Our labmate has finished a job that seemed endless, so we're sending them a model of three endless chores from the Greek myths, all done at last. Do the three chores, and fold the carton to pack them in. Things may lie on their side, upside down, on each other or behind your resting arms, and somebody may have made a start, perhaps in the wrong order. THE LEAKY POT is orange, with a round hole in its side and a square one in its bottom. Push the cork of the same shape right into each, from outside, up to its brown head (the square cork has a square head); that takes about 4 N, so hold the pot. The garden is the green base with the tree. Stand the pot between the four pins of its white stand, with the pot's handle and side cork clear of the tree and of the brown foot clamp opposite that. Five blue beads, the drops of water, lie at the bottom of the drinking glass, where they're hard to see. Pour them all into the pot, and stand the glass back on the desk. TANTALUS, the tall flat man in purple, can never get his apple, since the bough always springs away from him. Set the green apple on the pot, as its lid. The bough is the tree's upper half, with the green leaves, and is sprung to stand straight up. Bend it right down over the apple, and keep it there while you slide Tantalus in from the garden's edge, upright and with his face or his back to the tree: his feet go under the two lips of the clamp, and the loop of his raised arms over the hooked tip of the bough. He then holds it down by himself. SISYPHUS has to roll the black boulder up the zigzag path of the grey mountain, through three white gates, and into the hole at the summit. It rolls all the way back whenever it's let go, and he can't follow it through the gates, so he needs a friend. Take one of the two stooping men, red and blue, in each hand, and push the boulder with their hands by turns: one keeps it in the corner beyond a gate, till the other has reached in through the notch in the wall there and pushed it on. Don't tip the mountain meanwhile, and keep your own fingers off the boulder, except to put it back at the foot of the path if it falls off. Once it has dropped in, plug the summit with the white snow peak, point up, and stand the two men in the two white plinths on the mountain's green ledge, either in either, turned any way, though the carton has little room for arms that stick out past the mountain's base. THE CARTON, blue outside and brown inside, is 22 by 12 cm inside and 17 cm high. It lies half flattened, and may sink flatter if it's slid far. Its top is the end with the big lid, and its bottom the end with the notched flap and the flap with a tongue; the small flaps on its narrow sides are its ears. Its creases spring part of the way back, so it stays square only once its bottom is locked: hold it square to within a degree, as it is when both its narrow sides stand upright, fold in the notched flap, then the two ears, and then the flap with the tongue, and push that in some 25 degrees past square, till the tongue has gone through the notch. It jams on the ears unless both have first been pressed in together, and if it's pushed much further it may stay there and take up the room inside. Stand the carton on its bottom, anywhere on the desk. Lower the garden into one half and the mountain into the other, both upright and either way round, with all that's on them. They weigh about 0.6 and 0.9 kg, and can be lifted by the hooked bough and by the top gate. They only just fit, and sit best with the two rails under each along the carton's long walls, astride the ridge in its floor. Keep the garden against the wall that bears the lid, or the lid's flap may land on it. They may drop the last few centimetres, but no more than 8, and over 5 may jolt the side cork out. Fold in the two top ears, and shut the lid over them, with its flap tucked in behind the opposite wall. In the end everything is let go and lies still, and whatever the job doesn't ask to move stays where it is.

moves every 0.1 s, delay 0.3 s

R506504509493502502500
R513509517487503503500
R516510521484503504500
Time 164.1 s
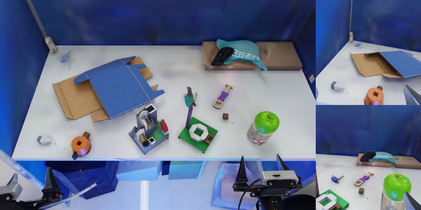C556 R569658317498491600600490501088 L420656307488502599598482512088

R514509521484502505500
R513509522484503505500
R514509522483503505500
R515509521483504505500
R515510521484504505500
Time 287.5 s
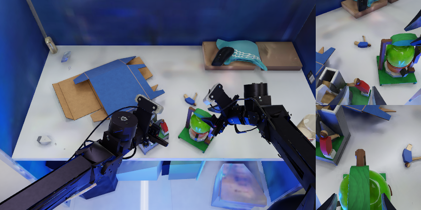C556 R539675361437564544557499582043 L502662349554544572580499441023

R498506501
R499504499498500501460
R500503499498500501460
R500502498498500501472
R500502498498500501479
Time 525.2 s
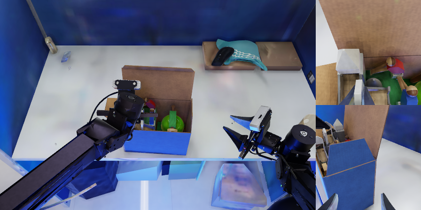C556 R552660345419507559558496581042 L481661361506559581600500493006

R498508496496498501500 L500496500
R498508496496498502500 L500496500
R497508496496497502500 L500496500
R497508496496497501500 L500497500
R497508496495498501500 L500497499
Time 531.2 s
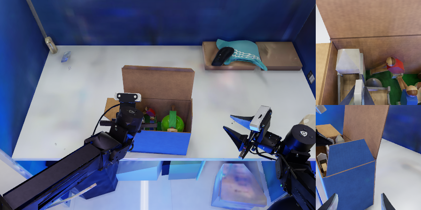C556 R552660345419507559558496581042 L481674361507557582600499492006

R497508496496497501500
R497509496495498501500
R497508496496498501500
R497507496496498502500
R498507496496498502500
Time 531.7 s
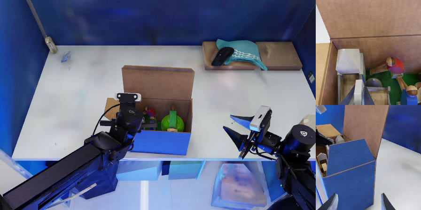C556 R552660345419507559558496581042 L481674361507557582600499492006

R498508496496498501500
R497508496496497501500
R497509496496497501500
R497508496496498502500
R497508496496498502500
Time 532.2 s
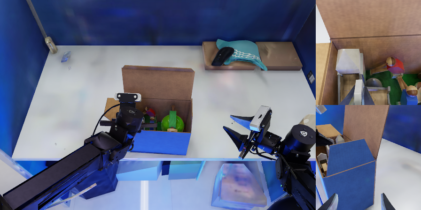C556 R552660345419507559558496581042 L481674361507557582600499492006

R498508496496498501500 L500500501500500500519
R498508496496498501500 L500501500500500500519
R497508496495497502500 L499506497498500501514
R497507496496497502500 L496528490491501506500
R497507496496498501500 L495521483488502508500
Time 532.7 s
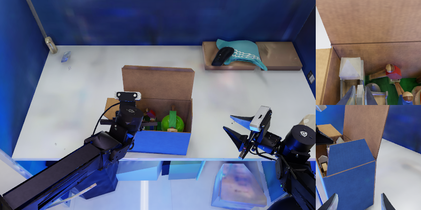C556 R552660345419507559558496581042 L481670363508552585600496493016

R497507496496498501500 L495507479487503509500
R497508496496498501500 L494498472487503509500
R497508497496497501500 L493498469487502508500
R498507497496498501500 L493510472487502509500
R498508497496498502500 L483517476490509509500
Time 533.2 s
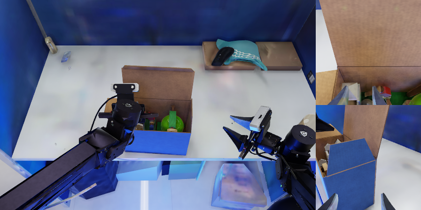C556 R552660344419507558558496581042 L482659363509548587600493493024

R498508496496498502500 L474519477493515508500
R497508496496498502500 L471521481495520507500
R497508496496498501500 L475525486497522506500
R492507499494498500484 L478532488496524506500
R487507502493499498484 L480532488496524506500
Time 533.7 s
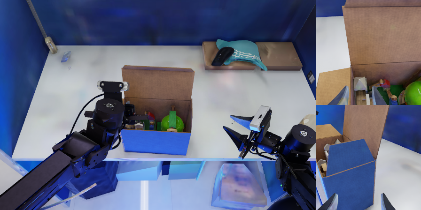C556 R552660345419506559558495581042 L475648355517545588599493485024

R484506505492500497491 L481531487496525505500
R484507505492501497500 L481532486496525504500
R485508505491501497500 L482533486495525502500
R485508505491501497500 L484533486495525501500
R484508505492501496500 L489537489495525500500
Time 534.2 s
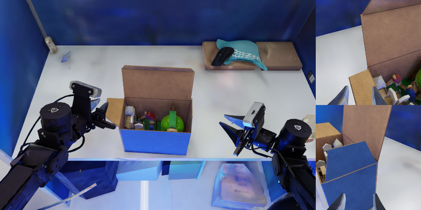C556 R547659347420511559559496580027 L461647354540535585590500457024

R484508504492501496500 L493541492495525499500
R485508504492500497500 L500547497494524497500
R487508503492500497500 L506547499493522495500
R490509501493500498500 L509542497492518495500
R492510500494499498500 L508536496492514496500
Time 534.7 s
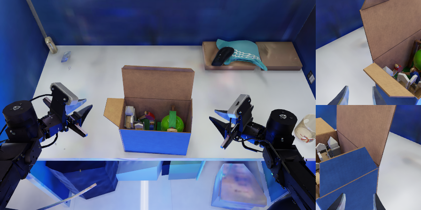C556 R541658351424521561562497578027 L451650355564526572573507432024

R493509499494499499500 L508533495491512496500
R493509499494499499500 L507533494490510496500
R494509498494499499500 L507531493489509496500
R494509498495498500500 L507529493489509496500
R495509497495498500500 L506529492489508496500
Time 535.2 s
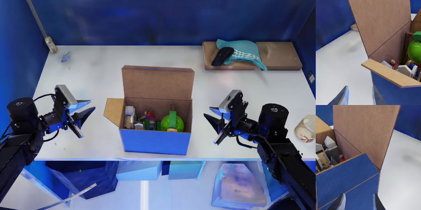C556 R537658353426526562564497577027 L452658360577521561560509421024

R494509497495498500500 L506530491489508496500
R494508498495498500500 L506529491489508497500
R495509497495498500500 L506527490488507497500
R497509497496498500500 L505525489488506497500
R497509496496498500500 L504524488487505497500
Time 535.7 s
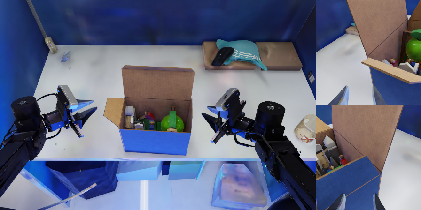C556 R536658353427528562564498577027 L453661362581518556555510417024

R497509496496498500500 L504523488487504498500
R497509496496498500500 L504523487487504498500
R497508496496498500500 L505524487487504498500
R497508496496498501500 L505524487486504497500
R497508496496498501500 L505524487486504497500
